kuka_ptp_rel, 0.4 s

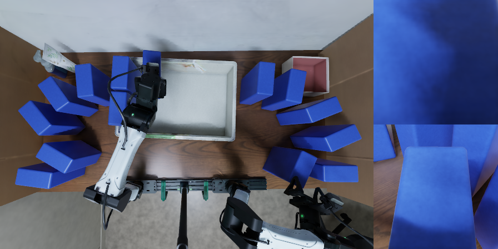R joints -105 64 60 -70 -57 -69, 83 -481 265, 76 -38 -53, -45 -89 -2, 93. L joints -21 108 101 -36 -21 -5, 512 129 257, 76 11 -64, -1 -98 -18, 68. Camera 289 -12 867, 6 0 -100, -1 -100 0

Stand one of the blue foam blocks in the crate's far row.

L: PTP_REL {A1 0.40, A2 0.19, A3 -2.33, A4 2.40, A5 0.30, A6 0.35}
L: GRIP(55.3)
